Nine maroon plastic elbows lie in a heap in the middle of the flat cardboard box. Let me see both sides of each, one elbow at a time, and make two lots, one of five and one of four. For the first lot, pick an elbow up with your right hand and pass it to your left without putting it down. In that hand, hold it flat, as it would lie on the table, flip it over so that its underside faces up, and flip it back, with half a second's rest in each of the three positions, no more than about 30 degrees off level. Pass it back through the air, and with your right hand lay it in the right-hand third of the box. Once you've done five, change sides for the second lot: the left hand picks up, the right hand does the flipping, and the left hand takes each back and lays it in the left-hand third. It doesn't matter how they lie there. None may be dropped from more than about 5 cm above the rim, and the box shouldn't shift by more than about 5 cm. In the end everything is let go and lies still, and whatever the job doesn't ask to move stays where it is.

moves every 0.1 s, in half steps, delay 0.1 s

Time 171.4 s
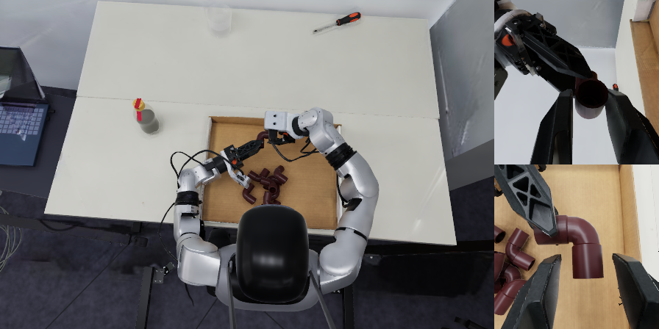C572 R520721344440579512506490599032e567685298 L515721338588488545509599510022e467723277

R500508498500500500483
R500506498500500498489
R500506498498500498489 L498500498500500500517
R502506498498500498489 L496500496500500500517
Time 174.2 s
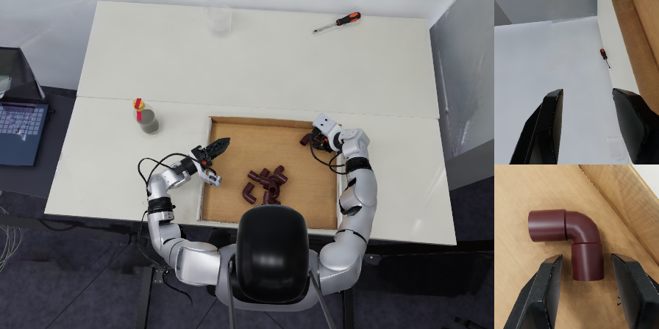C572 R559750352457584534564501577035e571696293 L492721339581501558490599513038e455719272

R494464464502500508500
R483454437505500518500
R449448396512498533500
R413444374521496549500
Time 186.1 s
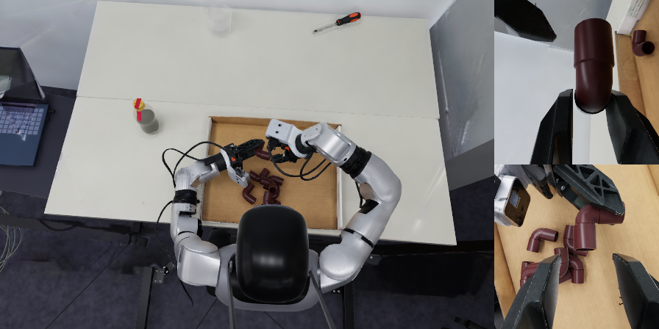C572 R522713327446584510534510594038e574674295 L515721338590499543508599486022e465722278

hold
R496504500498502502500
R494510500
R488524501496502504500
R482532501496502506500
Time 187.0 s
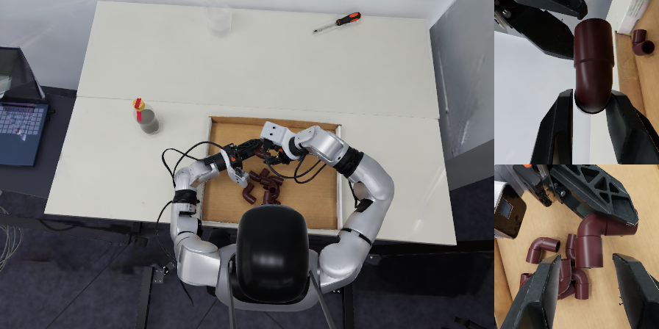C572 R517720328443582509534514593038e572679296 L515721338590499544508599486022e465722278

R492520502500502500472
R496512500500502500472
R500506500500500500483
R498504498500500500489
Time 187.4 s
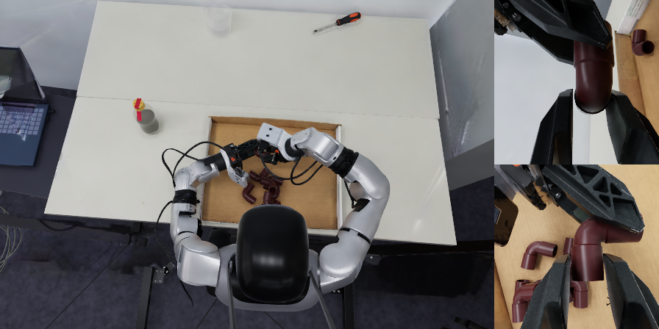C572 R516722328443582510535513593022e571681297 L515721338590499544508599486022e465722278

R498504498500500500489 L498500498500500498517
R498504498500500500489 L496500498500500498517
R520512501500502498490 L471500489502498502513
R540518506502504498490 L447502483506496506500
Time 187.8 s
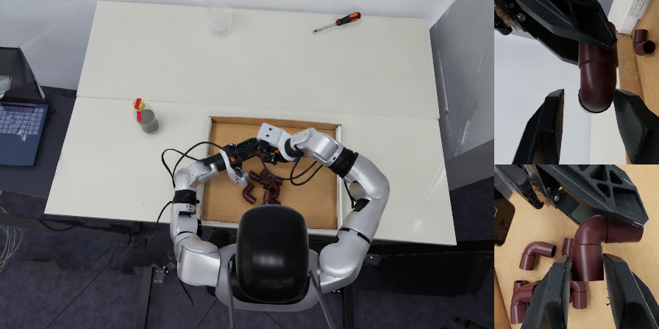C572 R517722329444582510536513592022e572681296 L514721338590499544508599486037e464722277

R583534514506510496490 L425496484514492509500
R611548516508514494490 L421492488521490511500
R631560517510516493490 L434496501525488517500
R637562521514516493490 L447498513525486519500
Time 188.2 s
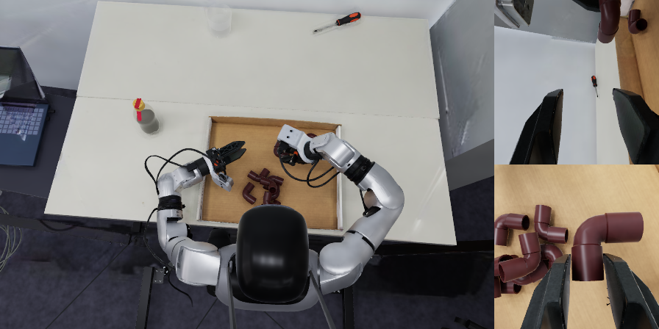C572 R533729331447583517545510589022e580683291 L502721336587499549504600494038e458721273

R623568520514512493490 L459500518525484519500
R613570522512512493490 L459502518523484519500
R577562518508508496490 L467502516519486515500
R549552512506504498490 L473502513515490513500
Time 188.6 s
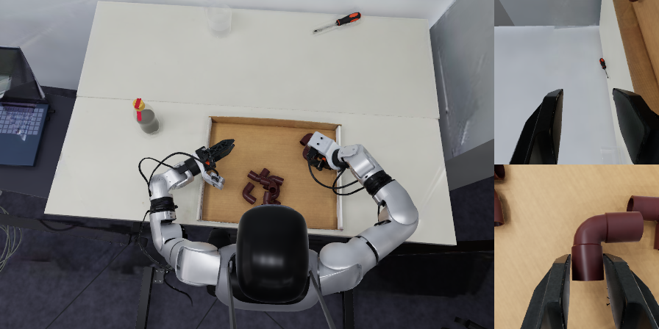C572 R556743334453584527554503584022e587687282 L494721338583500556494599510038e455719272

R522538505 L484504507508494508500
R510532499 L490504503502496506500
R504520500500500498515 L496502500
R502512498500500498515
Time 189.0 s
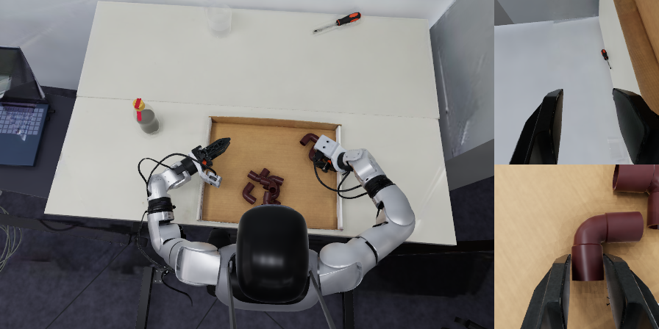C572 R558748335453583529554502584023e587690282 L493721339581500558491599513038e455719272

R504506496498500498511
R504504496
R504504496
R504504496
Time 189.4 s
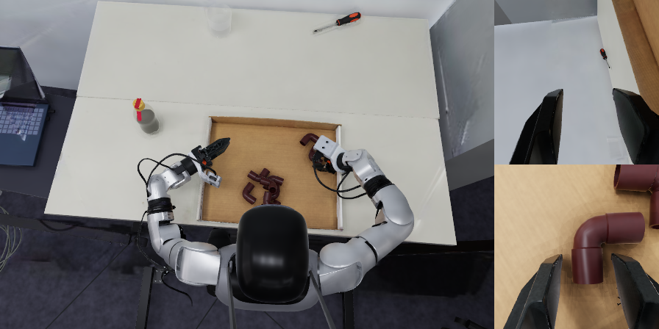C572 R558749335453583529555502584035e587691282 L492721339581501558490599512038e454719271

R502504498
hold
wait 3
R504490496
R508480494
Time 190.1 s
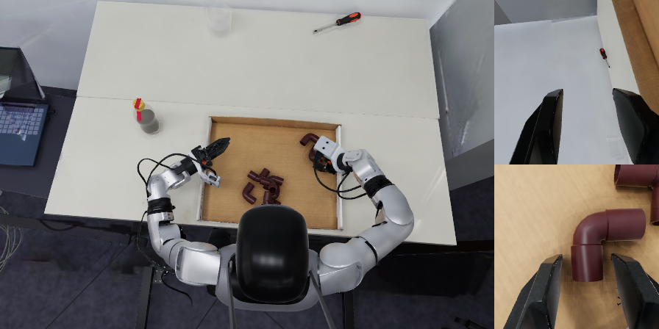C572 R559749335454584529555502584035e587690281 L492721339581501559490599512038e454719271

R498462468500496508500
R481446447499490516500
R445444407500480532500
R410450378498472542500
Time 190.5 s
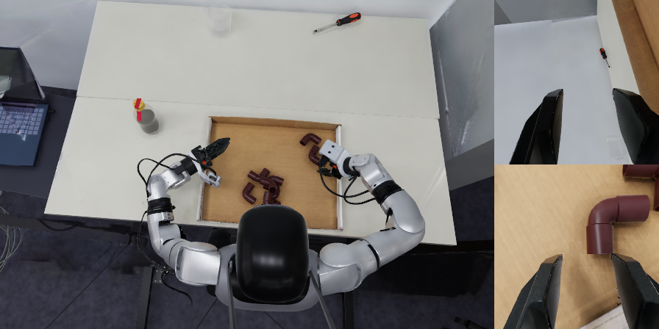C572 R560744328450582527552504585035e591686276 L492721339581501559490599512038e454719271

R391456359499468550500
R383452362501468552500
R402462385500474546500
R421466412500478538500
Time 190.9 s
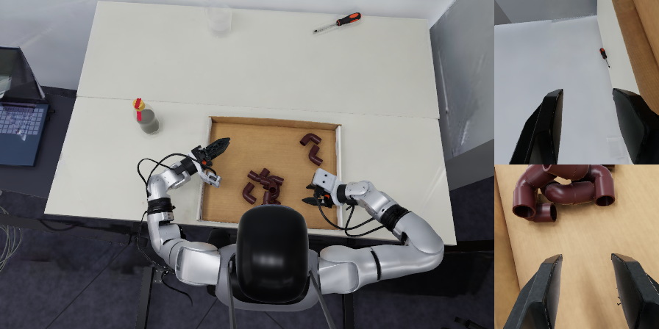C572 R542737302424564513532519593035e596681265 L492721339581501559490599512038e454719271

R456480452499488522500
R481490477500494508500
R495498490
R498502492
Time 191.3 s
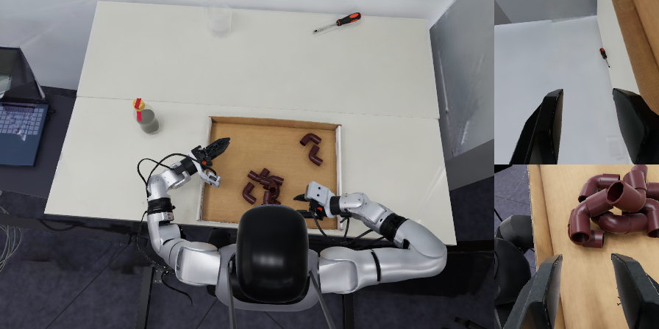C572 R537734297418557510526521594035e596680262 L492721339581501559490599512038e454719271

R498502494
R500502494
R500502494
R500502496
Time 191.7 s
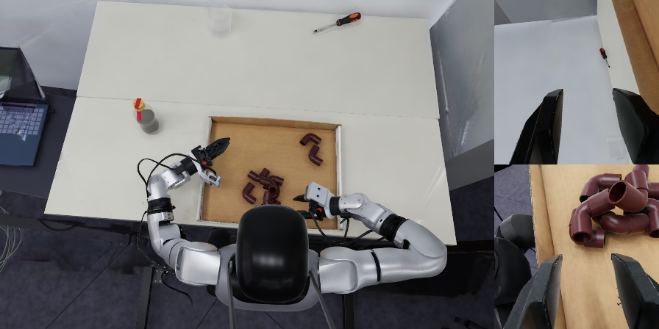C572 R537734296418557510526521594035e596680262 L492721339581501559490599512038e454719271

hold
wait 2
R492504500
R484508501502502496500
R470518500504502494500
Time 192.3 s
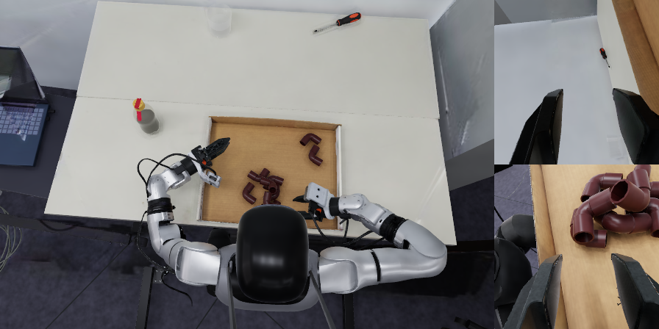C572 R536735296419557510526521594035e596682263 L492721339581501559490599512038e454719271

R462526502506502492500
R456534502504500494500
R456536506
R466532506
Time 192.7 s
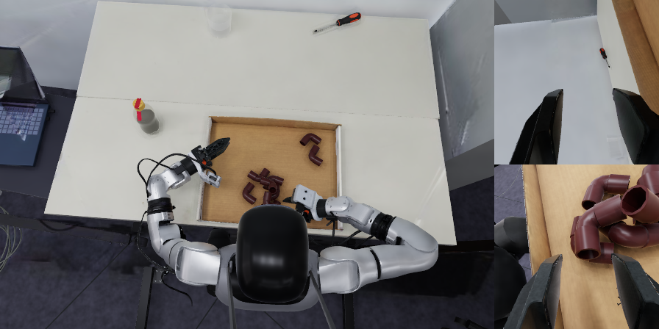C572 R529739296420559512527519594035e595687266 L492721339581501559490599512038e454719271

R474530507
R486518505500500496474
R492510504500500498474
R500504504502500498485
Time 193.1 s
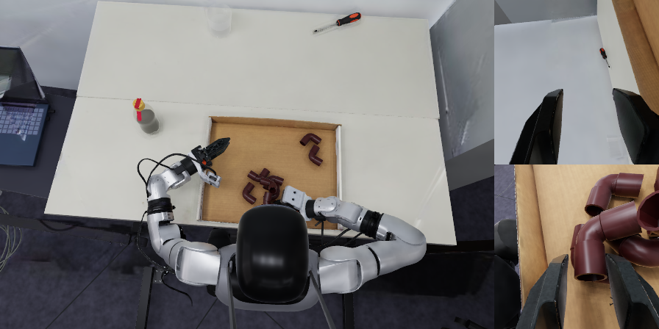C572 R524743296420560511527519594024e593693269 L492721339581501559490599512038e454719271

R500502502502500500490
R500496500500500498490
R500490500500500498490
R497446514498500502490 L512502495502506496500
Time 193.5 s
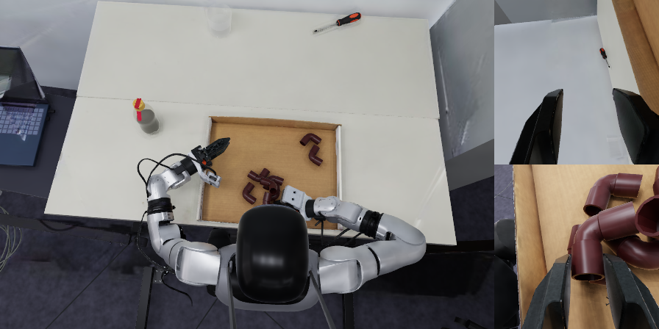C572 R524743297421560511527518594021e593692270 L492721339581501559490599512038e455719271

R489402529496502506490 L522502491502510494500
R478380571491506516490 L539508484500516492500
R467388596483508523490 L551508477499520490500
R466428624479512527490 L557506475499522488500
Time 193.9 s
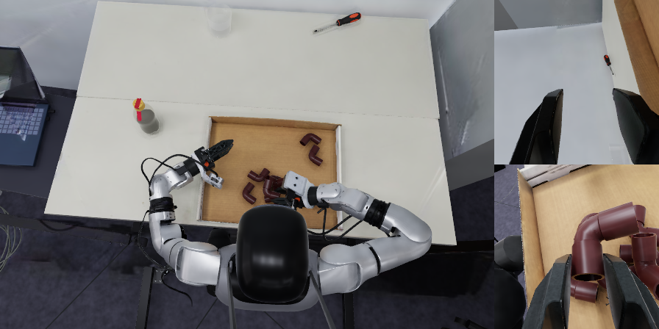C572 R522729305419557512528521594021e592687274 L496721337584497554495599514038e455720272

R471460634479514525490 L555506475501522488500
R482492611483514519490 L545506482500516492500
R494504586491512512490e458528538 L533506486500512496500
R502504546496506506490e477518517 L520504493500508498500
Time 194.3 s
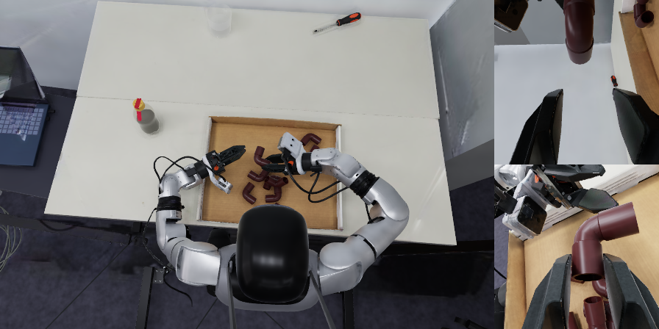C572 R516724325412547511530537588021e584690286 L504722334589491545503599514038e458721273

R499492526 L512502495
R503488512 L506502498
R496486508 L504500498
R496486506 L504500500
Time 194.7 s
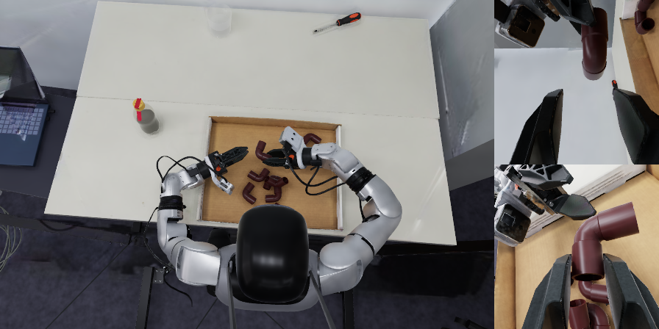C572 R517725328412547511531538587021e582692287 L505722333590491543503599514038e458721273

R496486506 L504500500
R496488504 L504502500
R496490504
R498494502
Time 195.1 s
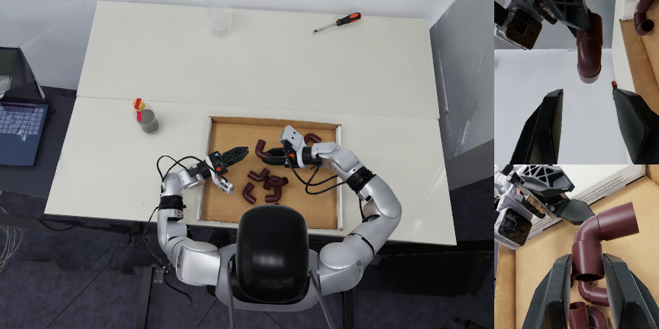C572 R517724328412546512531537588021e582692287 L505722333590491543503599514038e458721273

hold
hold
hold
L506498504498500502500
L510498505496500504500
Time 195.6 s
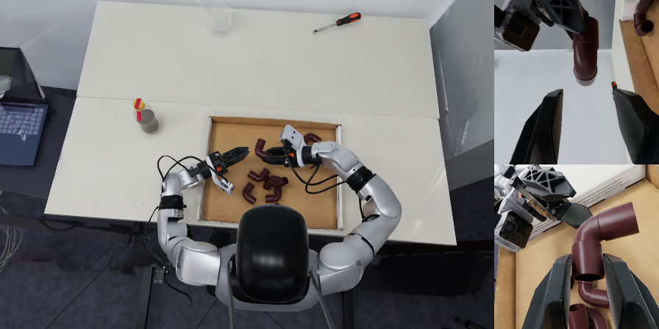C572 R516723329412545512531537588021e582692288 L506722333590491542503599514038e458721274

L521496511492502506500
L529492515492504508500
L535492518494502506500
L539498516494502504500
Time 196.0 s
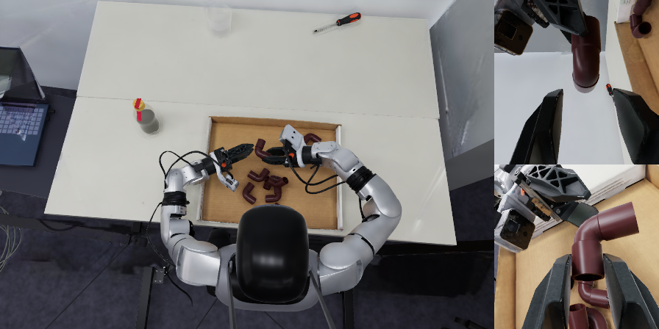C572 R516723329412545512531537588021e582692288 L510721335591497541498599511038e460720276

L533498516
L527498515
L516500509500498500472
L508500504500498500472
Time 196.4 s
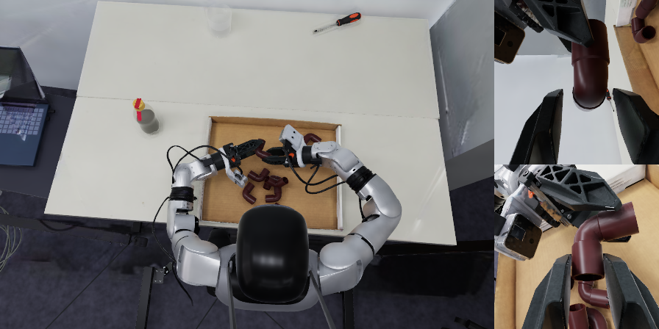C572 R516723329412545512531537588021e582692288 L516721338591499541497600509027e463720279

L502500502500500500484
L500502502500500500490
R500498500500500500518 L500502500500500500490
R502498498500500500518 L500502500500500502490
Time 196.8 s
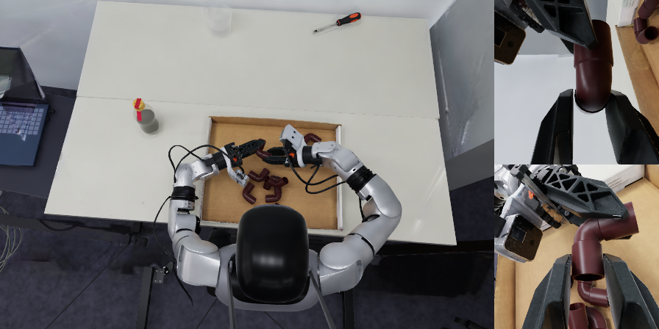C572 R517723329412546512531537588023e582692287 L516721338591498541498600509022e464720279

R516488495506500494513
R532480494511500485500
R538474492522500469500
R533472488528498459500
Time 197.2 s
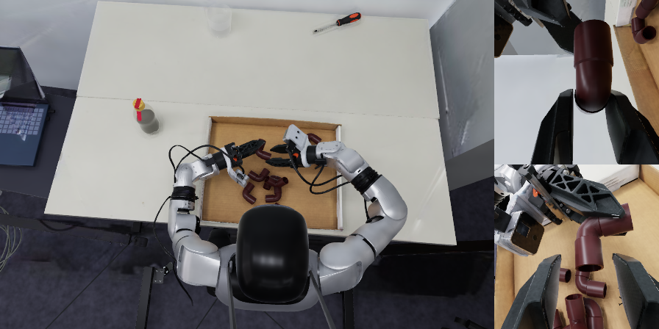C572 R521720328415551515534528590037e584688286 L516721338591499541497600509022e464720279

R517480485532498452500
R509490488534500450500
R504498492528500459500
R506502494520502467500
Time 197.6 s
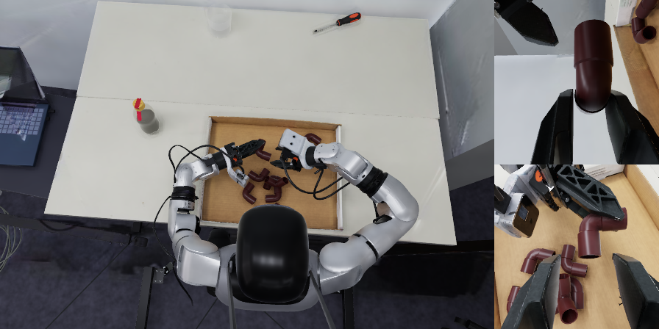C572 R522715326431568525535500594037e585681286 L516721338591499541496600509022e464720279

R508506500511504479500 L500498500482500491490
R504508498503502490500 L500500500463500482490
R506506502 L498498500424500462490
R504504504 L498498502393500449490
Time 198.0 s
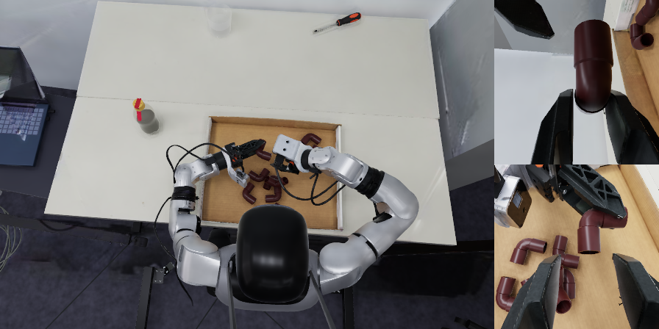C572 R523715325437572529535493593037e585679287 L516722338591501541502600494022e464721279

R504504504 L496492500356500429490
R504504504 L500498498332504420490
R504504504 L506490494317506407490
R502504502 L510496492307510406490
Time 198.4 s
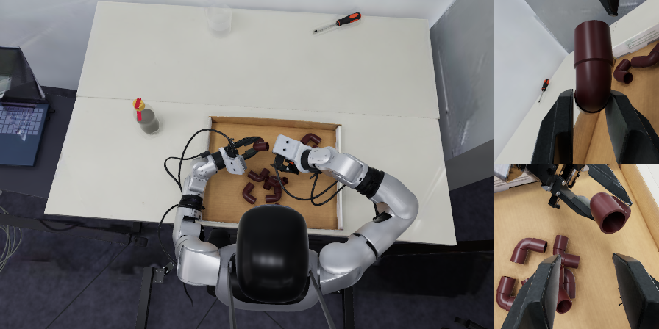C572 R523716325437572529535493593037e585679287 L514721340590499544540541418022e467724275

L511502489307510410490
L509506488311510411490
L509504486334510422490
L505504486352510431490
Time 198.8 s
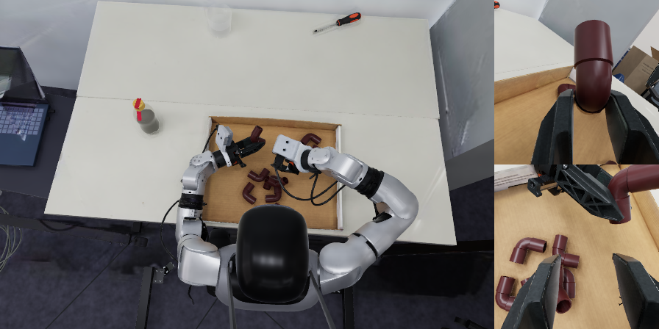C572 R523716325437572529535493593037e585679287 L515721340590499544534438429022e469724277

L503506486389508450490
L505502484422508462490
L499504490459504480490
L502502494482504491490
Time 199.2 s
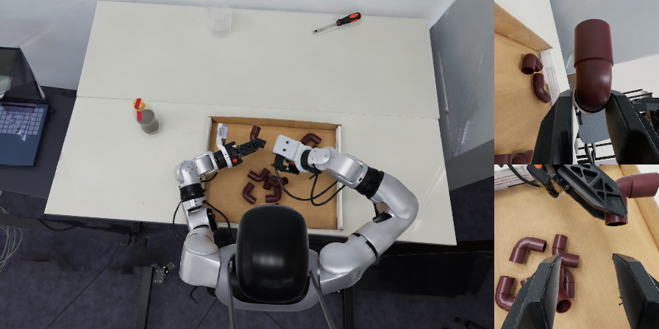C572 R523716325437572529535493593037e585679287 L516721339591499542508402480022e475722282

L502502496496504498490
L508500496
L508498496
L508500498
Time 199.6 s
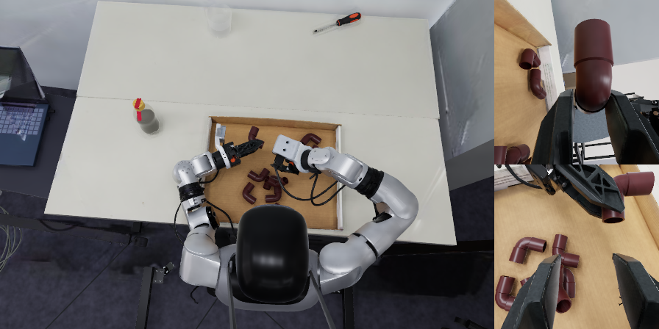C572 R523716325437572529535493593037e585679287 L515722339591499542506401485022e476722283

L506500498
L504500498
L502500500504500502490
L502500500508500504490
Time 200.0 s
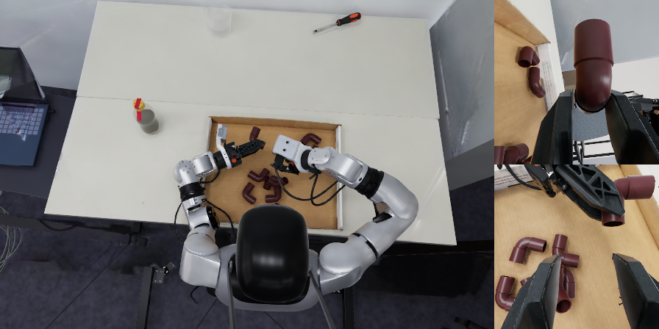C572 R523716325437572529535493593037e585679287 L516721338592498540505401484022e475722282

L500500500541498520490
L496504500570496534490e452508470
L500504500615496554490e446510461
L512496497641500565490
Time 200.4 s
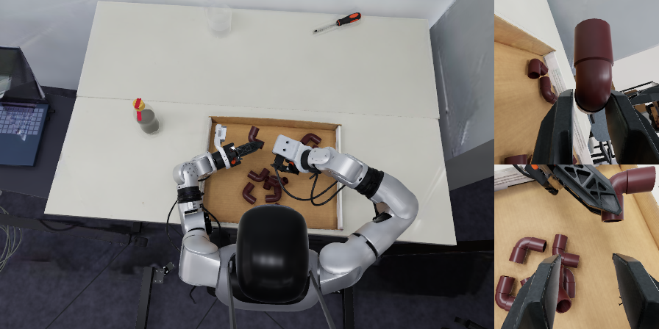C572 R523716325437572529535493593037e585679287 L515722339591500542518411459022e471723279

L512494497672502577490
L506492498689500585490
L504494496697498590490
L502500492697498592490
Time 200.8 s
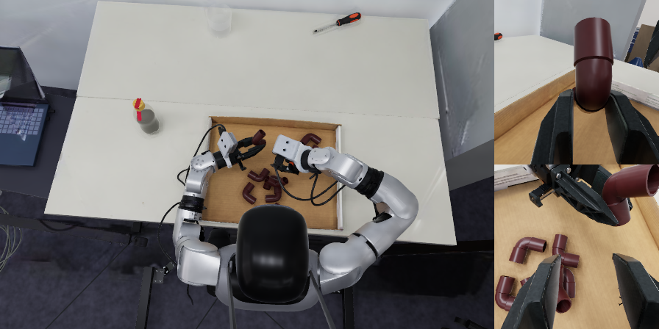C572 R523716325437572529535493593037e585679287 L515721340591498542542497409022e466724275

L503504490685498589490
L503506488672500583490
L501510484640502569490
L497520484611502560490
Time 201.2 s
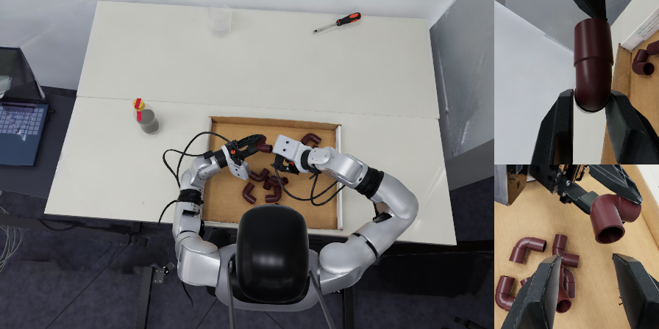C572 R523716325437572529535493593037e585679287 L517719339591497542514596477022e466722279

L494514494568500537490
L494506500539498520490
L492500504514498507490
L492496502506498502490
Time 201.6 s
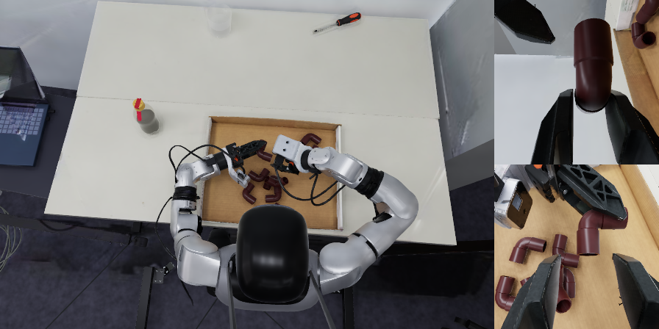C572 R523716325437572529535493593037e585679287 L517722338592499540498600507022e465721279

L492498504
L494496504
L492498504
L494498504
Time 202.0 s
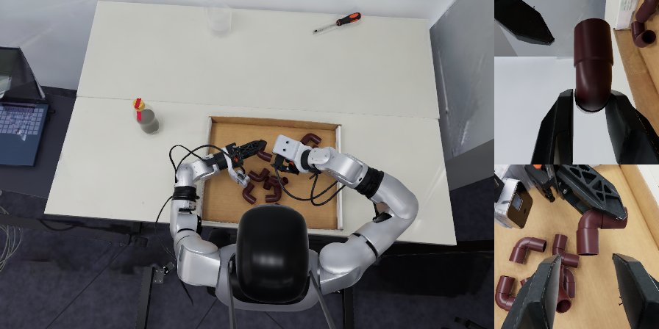C572 R523716325437572529535493593037e585679287 L517722338592499540497600508022e465721280

L494498504
L496498502
hold
hold
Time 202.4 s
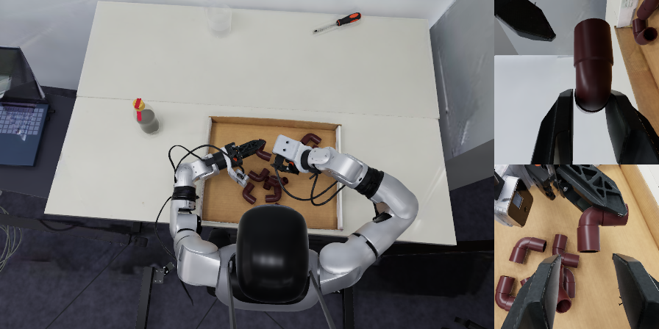C572 R523716325437572529535493593037e584679287 L516721338591499541497600509022e465721280

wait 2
R498504504
R496510506498500502500
R489520511
R485526515498502504500
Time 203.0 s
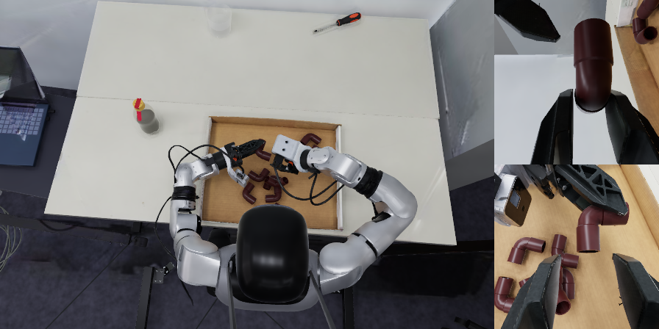C572 R522717326437572529535494593037e584680287 L516721338591499541497600509022e465721280

R479528517
R479530517
R481524515
R485520513
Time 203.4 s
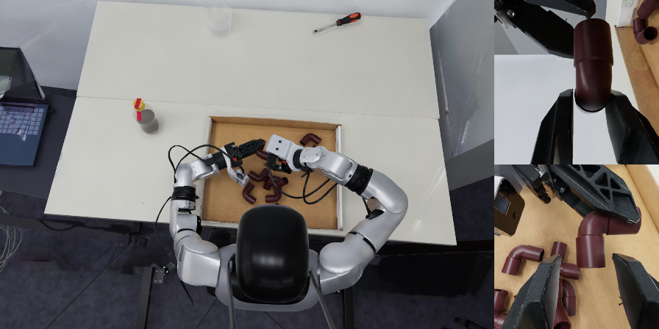C572 R518723328436572528536496593037e581684290 L516721338591499541497600509022e465721279

R490510508502500500473
R496506506500500500473
R498500504500500500483
R498500502500500500489
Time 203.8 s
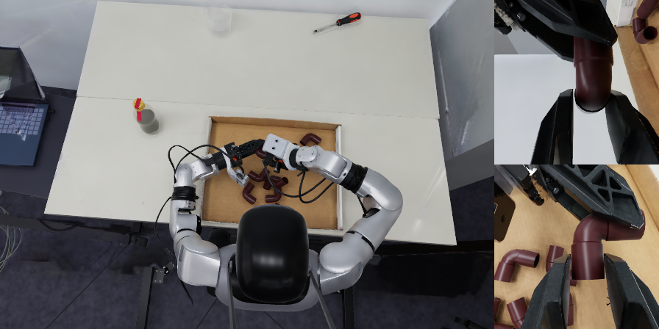C572 R517725329436572528536495593022e580685291 L516721338591499541497600508022e465721279

R498498500502500500489 L500500498502500500518
R498498500502500500489 L498500498502500500518
R524510495498500496490 L474500491502498502512
R550522489494500494490 L447504487500494504500
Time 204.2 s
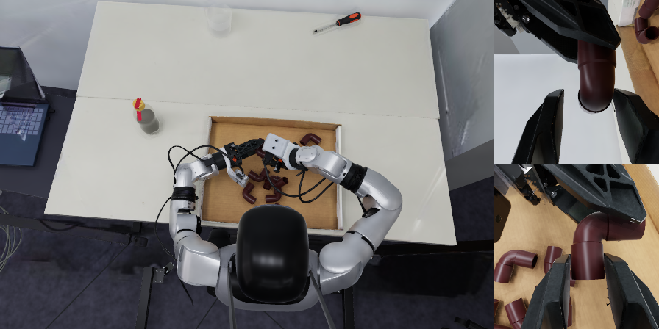C572 R518725329437572529537495593022e580685290 L515721338591498541498600509037e464721279

R595546481489500489490 L425500486502490502500
R623560476487498485490 L421492490504488500500
R635574473487496483490 L430492502506484502500
R627582474487494483490 L442492511506482502500
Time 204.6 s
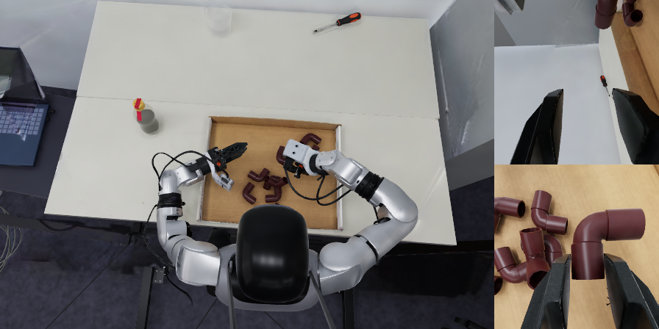C572 R535734326443578524538499592022e587685283 L503722336588501547494599509037e458720274

R589574481491496488490 L453494516506482502500
R558562489496498492490 L453496518506482504500
R526546495 L463500514504486506500
R510536497 L471502512502488506500
